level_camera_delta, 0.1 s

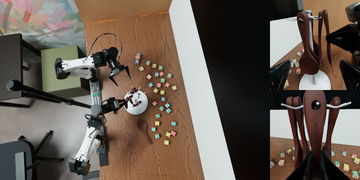R -59 919 98, 94 3 34, 34 -4 -94, 14. L -74 914 226, 49 9 -87, -87 7 -48, 91. Camera 1261, 0 98 18, 100 0 0

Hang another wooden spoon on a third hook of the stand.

R504502500498502500486 L500500500500500500501
